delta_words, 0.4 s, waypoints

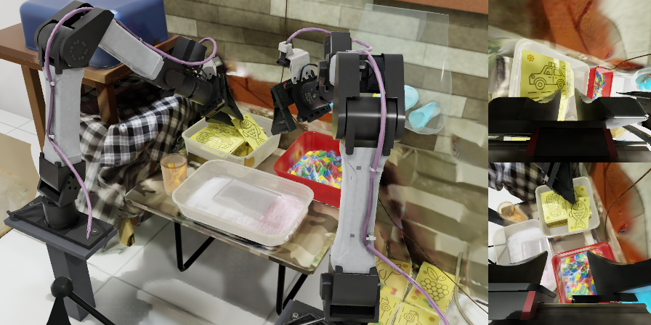R 105 570 1028, -60 58 55, 69 2 72, 87. L -15 630 1156, 72 56 41, 68 -67 -29, 30. Camera 721, 1 55 83, 100 -1 0

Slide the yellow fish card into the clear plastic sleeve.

R right 0 tipaway 0 open 1 L down 1 tipaway 0 close 30
